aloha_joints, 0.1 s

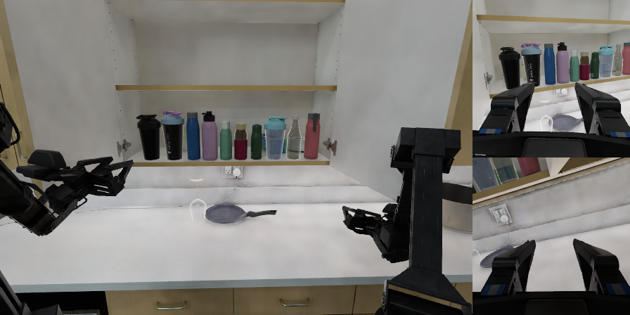R joints -31 38 36 -34 -86 22, 478 -444 231, 99 3 13, 6 -97 -24, 54. L joints 20 -22 65 43 -74 -28, 343 266 457, 87 -38 31, -38 -92 -6, 58. Camera -286 13 627, 96 -7 -25, -7 -100 0
[0.353, -0.390, 1.126, 0.748, -1.291, -0.488, 0.85, -0.538, 0.658, 0.636, -0.589, -1.498, 0.391, 0.79]

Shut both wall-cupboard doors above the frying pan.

[0.449, -0.412, 1.193, 0.808, -1.356, -0.530, 0.84, -0.647, 0.703, 0.654, -0.683, -1.519, 0.425, 0.78]
